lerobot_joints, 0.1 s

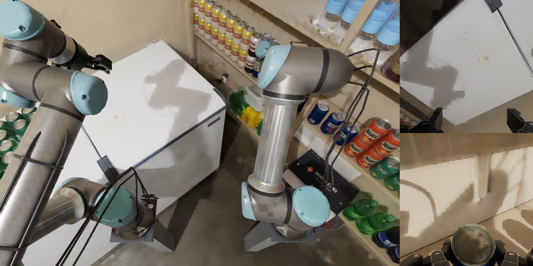R joints 81 -50 96 -155 -137 -116, 685 -468 125, 11 -76 -64, -99 -15 0, 60. L joints 73 -127 112 -103 -81 -15, 372 371 470, 50 2 -87, -1 100 1, 87. Camera -179 22 977, 52 2 -85, 0 -100 -2
{"right_j1.pos": 81.1, "right_j2.pos": -50.3, "right_j3.pos": 95.7, "right_j4.pos": -155.2, "right_j5.pos": -137.0, "right_j6.pos": -115.9, "right_grip.pos": 69, "left_j1.pos": 73.0, "left_j2.pos": -127.3, "left_j3.pos": 112.2, "left_j4.pos": -103.4, "left_j5.pos": -80.9, "left_j6.pos": -14.9, "left_grip.pos": 100}

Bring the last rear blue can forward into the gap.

{"right_j1.pos": 82.0, "right_j2.pos": -52.9, "right_j3.pos": 100.6, "right_j4.pos": -159.8, "right_j5.pos": -136.2, "right_j6.pos": -119.1, "right_grip.pos": 23, "left_j1.pos": 73.0, "left_j2.pos": -127.3, "left_j3.pos": 112.2, "left_j4.pos": -103.4, "left_j5.pos": -80.9, "left_j6.pos": -14.9, "left_grip.pos": 100}
